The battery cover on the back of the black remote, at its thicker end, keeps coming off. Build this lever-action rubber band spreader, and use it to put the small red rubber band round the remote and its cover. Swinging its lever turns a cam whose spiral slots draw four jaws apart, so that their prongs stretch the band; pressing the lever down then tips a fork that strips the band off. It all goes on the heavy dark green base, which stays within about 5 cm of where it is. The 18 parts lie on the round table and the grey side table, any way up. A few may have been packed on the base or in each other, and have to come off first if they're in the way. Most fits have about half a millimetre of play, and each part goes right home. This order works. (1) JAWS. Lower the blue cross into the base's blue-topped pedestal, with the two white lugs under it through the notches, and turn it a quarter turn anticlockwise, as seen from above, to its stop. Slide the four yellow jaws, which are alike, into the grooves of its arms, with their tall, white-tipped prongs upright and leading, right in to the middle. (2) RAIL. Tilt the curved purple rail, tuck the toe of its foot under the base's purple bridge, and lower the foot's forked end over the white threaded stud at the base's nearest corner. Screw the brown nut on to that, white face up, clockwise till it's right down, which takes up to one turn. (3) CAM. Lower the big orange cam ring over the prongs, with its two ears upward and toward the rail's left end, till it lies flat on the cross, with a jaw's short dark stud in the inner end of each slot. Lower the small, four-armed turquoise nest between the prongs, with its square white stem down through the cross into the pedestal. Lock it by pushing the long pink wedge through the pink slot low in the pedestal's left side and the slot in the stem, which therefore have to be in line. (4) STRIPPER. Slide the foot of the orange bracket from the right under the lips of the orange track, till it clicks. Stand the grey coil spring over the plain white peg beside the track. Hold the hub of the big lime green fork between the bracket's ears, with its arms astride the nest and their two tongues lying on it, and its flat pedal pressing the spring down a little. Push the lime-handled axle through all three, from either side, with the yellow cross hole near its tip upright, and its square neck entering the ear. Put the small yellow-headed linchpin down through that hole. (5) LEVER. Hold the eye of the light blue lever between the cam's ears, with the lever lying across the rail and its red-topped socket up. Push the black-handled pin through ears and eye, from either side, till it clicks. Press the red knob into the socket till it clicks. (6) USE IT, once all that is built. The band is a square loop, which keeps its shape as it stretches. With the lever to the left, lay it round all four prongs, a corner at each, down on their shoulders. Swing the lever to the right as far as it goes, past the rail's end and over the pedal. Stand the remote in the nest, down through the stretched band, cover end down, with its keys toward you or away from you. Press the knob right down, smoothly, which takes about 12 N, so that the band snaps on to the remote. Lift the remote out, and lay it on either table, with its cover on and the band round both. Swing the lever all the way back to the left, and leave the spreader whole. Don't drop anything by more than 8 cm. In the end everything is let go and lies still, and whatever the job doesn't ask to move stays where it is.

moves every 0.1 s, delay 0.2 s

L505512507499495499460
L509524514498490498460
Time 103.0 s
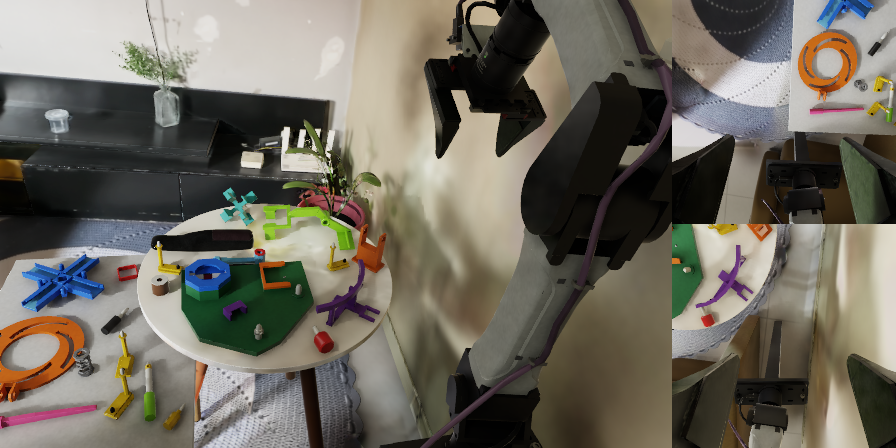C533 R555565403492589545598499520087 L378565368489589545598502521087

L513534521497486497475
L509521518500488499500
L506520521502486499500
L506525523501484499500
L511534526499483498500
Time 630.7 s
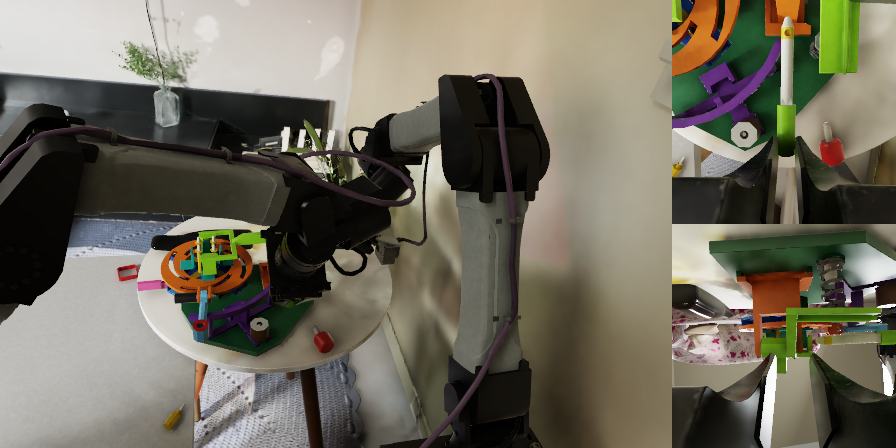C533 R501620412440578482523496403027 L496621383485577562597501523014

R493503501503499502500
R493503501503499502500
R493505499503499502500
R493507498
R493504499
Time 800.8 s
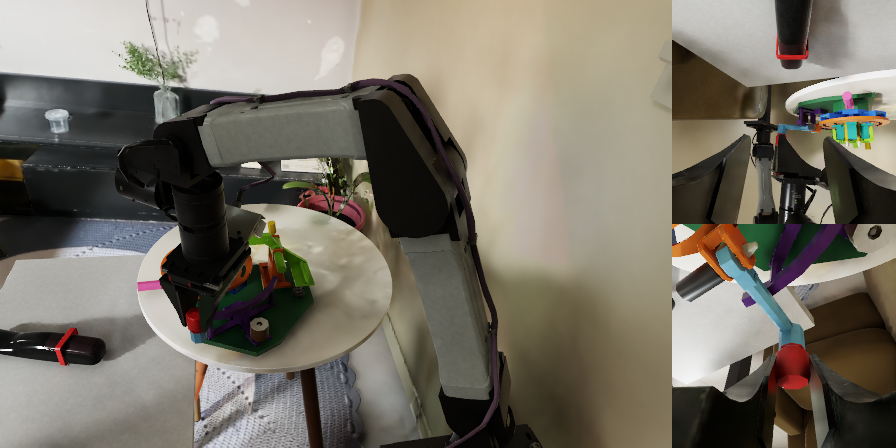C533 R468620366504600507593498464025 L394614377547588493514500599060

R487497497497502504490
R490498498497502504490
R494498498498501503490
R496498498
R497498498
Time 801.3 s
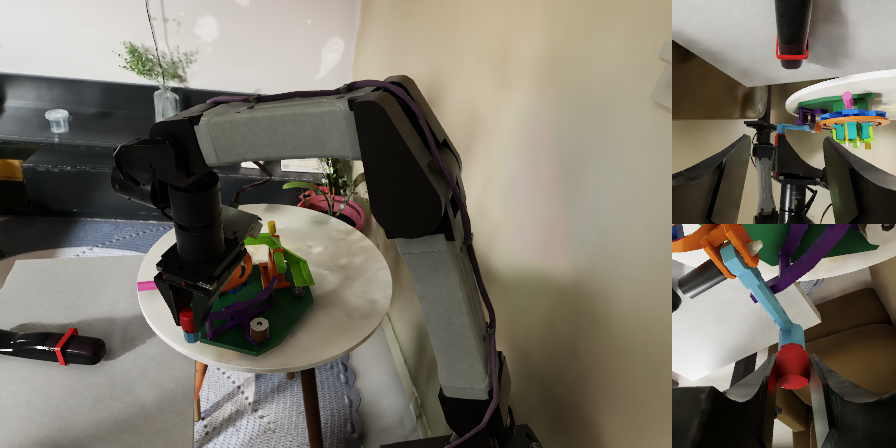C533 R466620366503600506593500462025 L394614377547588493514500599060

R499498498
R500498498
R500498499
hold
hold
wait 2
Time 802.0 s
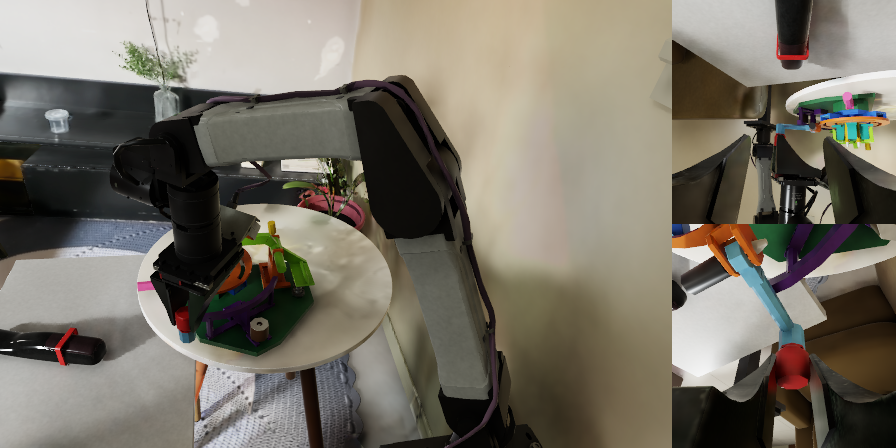C533 R465620366501600505593501462025 L394615377547588493514500599060

hold
R501499500500500500518
R501499500500500500518
R501499500500500500516
R502500499
R503500499
R503500499
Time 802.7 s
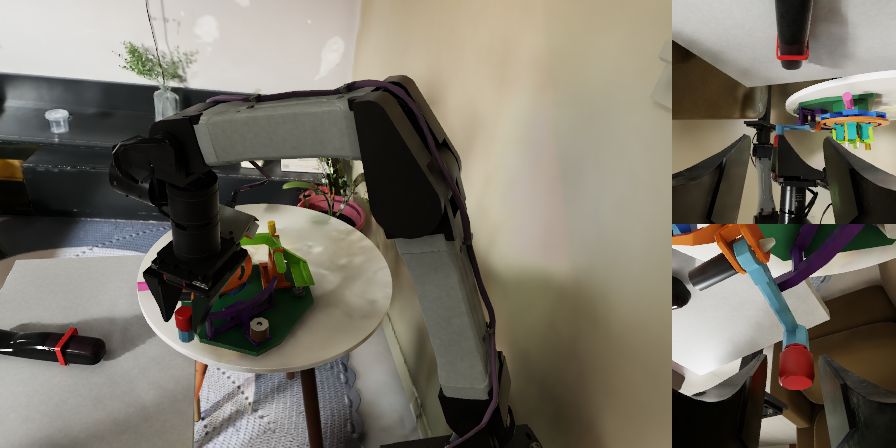C533 R464620366499600506592503462041 L394615377547588493514500599060

R503500499
R503500499
R503500499
R503500499
R503500499
R503500499
R503500499
R503500499
R503500499
R503500499
R503500499
R503500499
R503500499
R503500499
R502485498
R501470498
R504448500
R506433502501501501500
R524448503
R541467505
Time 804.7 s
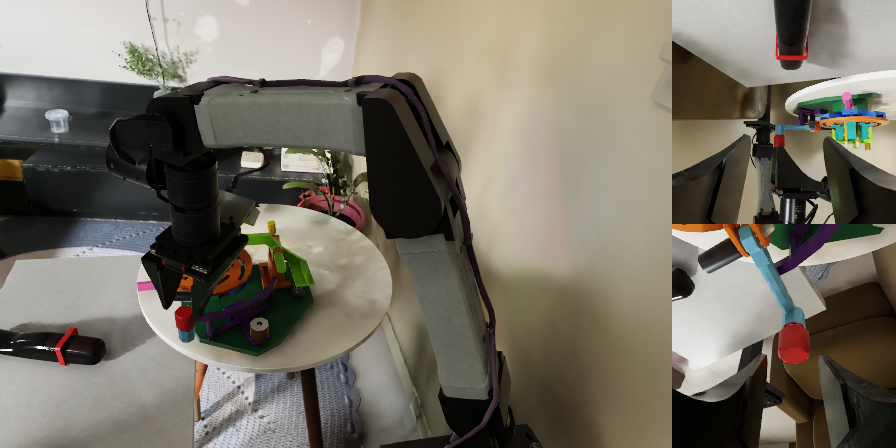C533 R464611366500600505592502462041 L394615377547588493514500599060

R552484506499500496500
R538490505
R533493505501497500500
R534495506501496501500
R540496508501497501500
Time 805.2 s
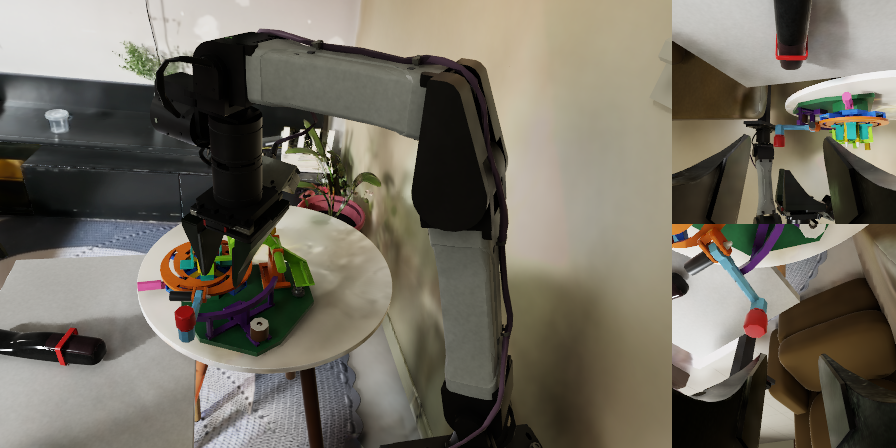C533 R478600368502600504591500459041 L394615377547588493514500599060

R526493510502497504500
R524494510503496504500
R527498510503496504500
R534500513503497504500
R524498512503497505500
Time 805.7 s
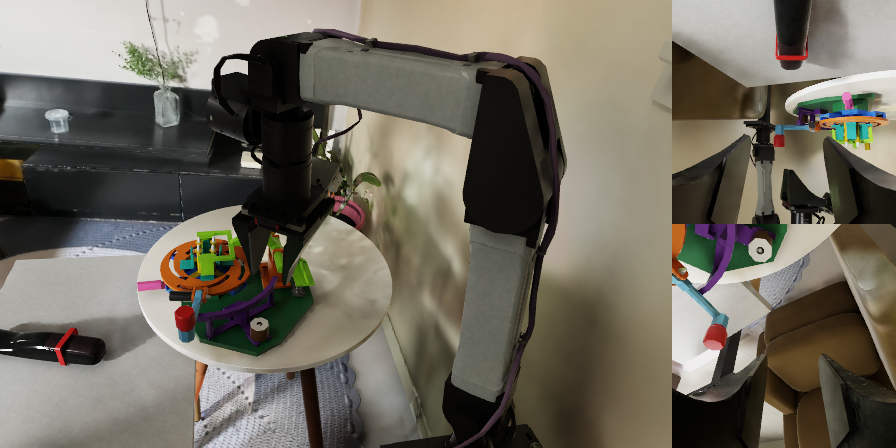C533 R492599369504600503591497459041 L394615377547588493514500599060

R522498513504496505500
R524502513504495504500
R531505514503496504500
R524502514504496504500
R518501513504495504500
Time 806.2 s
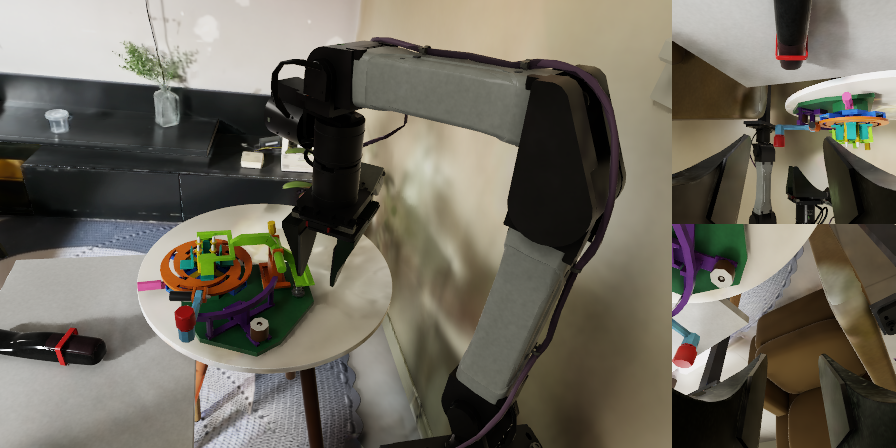C533 R509600371505600502591496458041 L394615377547588493514500599060

R513502512504494504500
R513504511504495504500
R511503511504496504500
R507501510504496504500
R504500511504496504500
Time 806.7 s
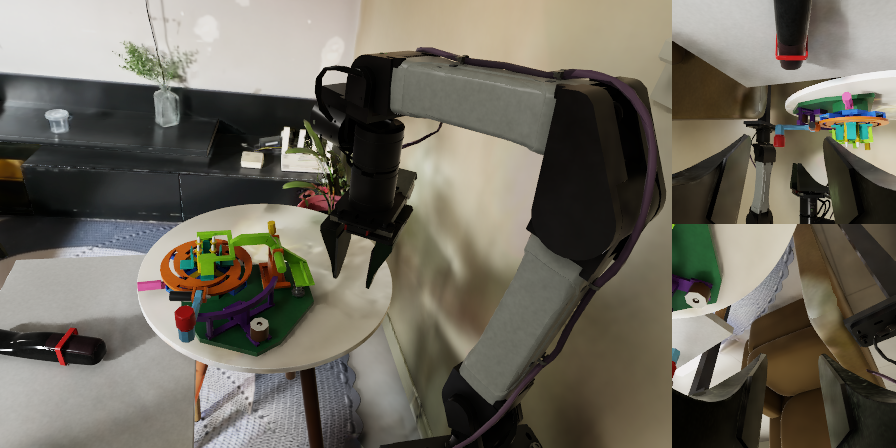C533 R519601373505600502591496458041 L394615377547588493514500599060

R503501510504496504500
R503501509504497504500
R502500509504497504500
R502500509504497504500
R500500509504497504500
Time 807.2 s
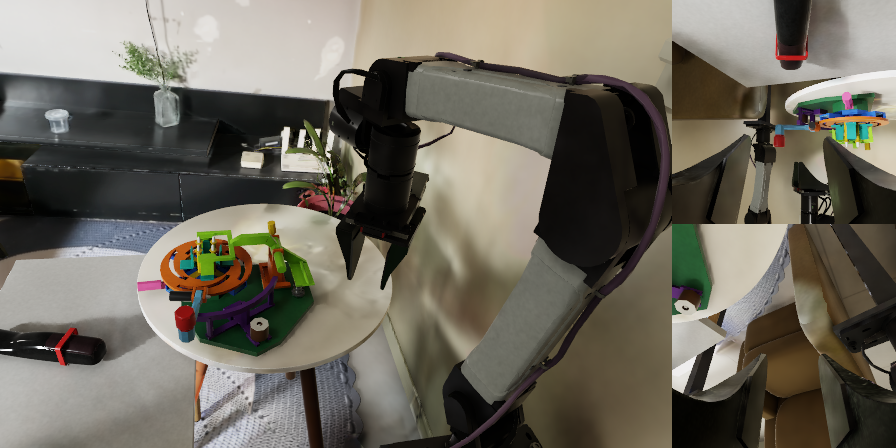C533 R524602374504600502591497460041 L394615377547588493514500599060

R497500508504498504500
R495499508504498504500
R494499508504498504500
R494499508504498504500
R494499508504498504500
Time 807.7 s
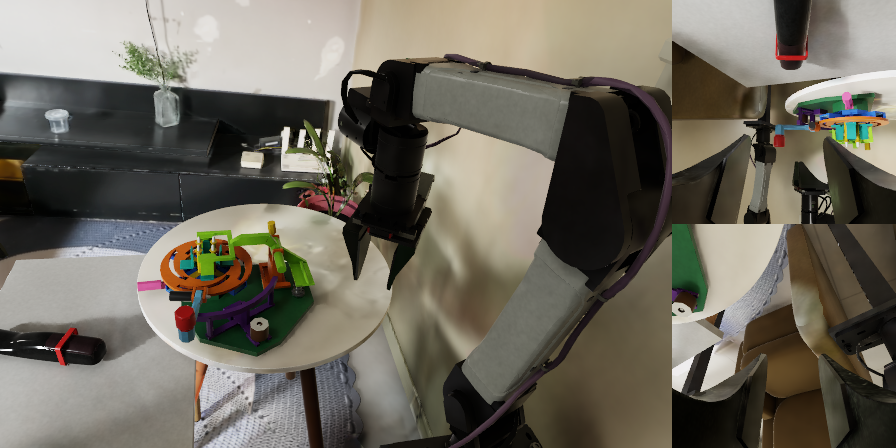C533 R526602374504600502592497460041 L394615377547588493514500599060

R495499507503499503500
R496500505502499502500
R498500503
R499500502
hold
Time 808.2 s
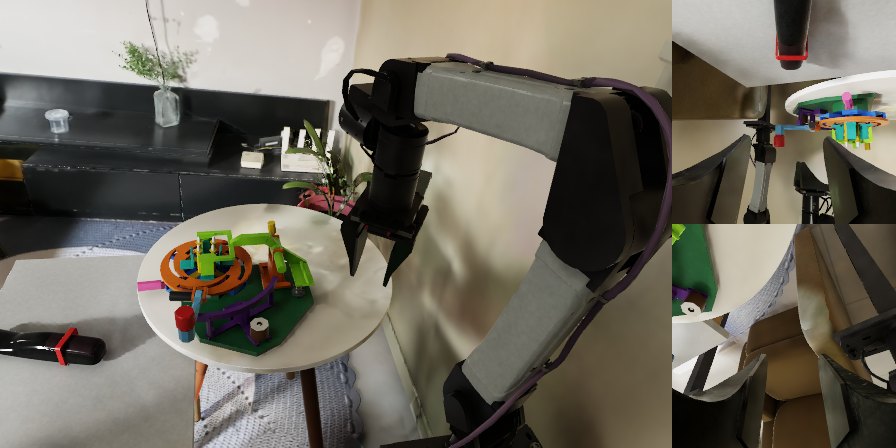C533 R525602376501600505592501461041 L394615377547588493514500599060

hold
hold
hold
hold
hold
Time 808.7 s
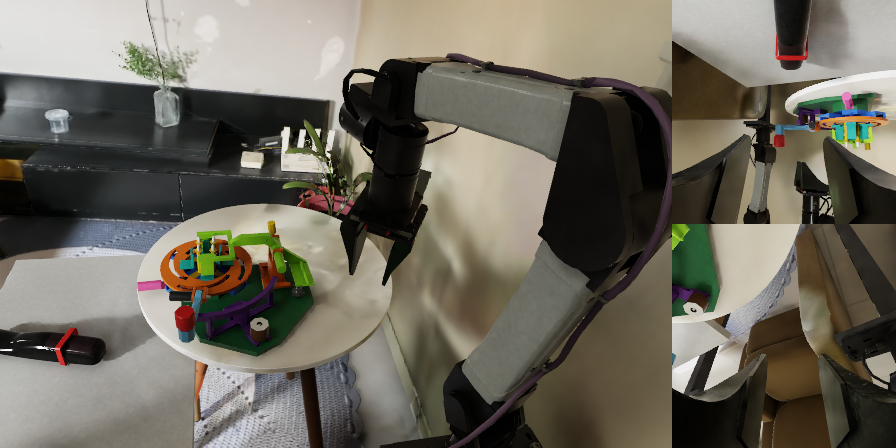C533 R524602376501600506592502462041 L394615377547588493514500599060

hold
hold
hold
hold
hold
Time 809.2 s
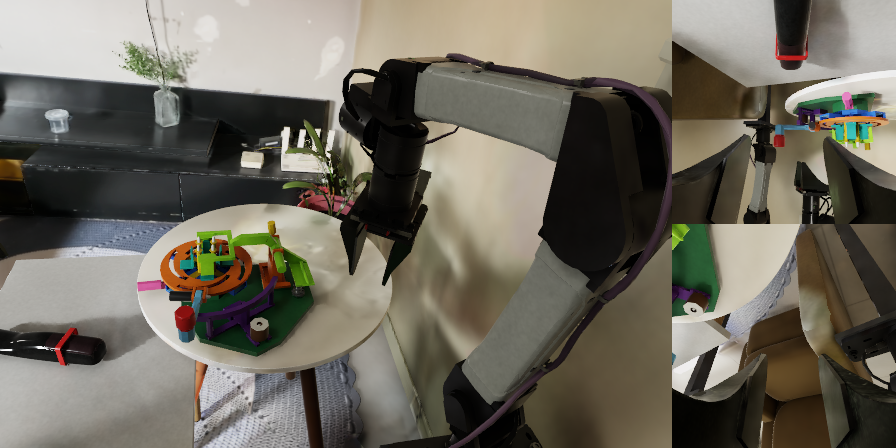C533 R524602376501600506592502462041 L394615377547588493514500599060

hold
hold
hold
hold
hold
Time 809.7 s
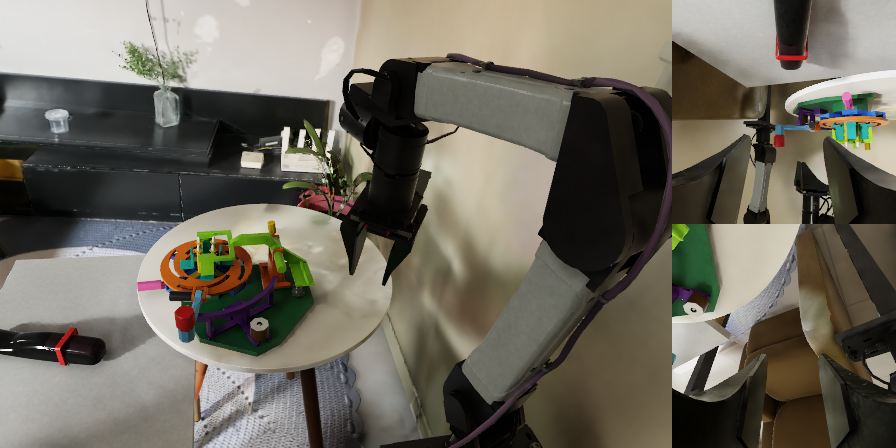C533 R524602376501600506592502462041 L394615377547588493514500599060

done
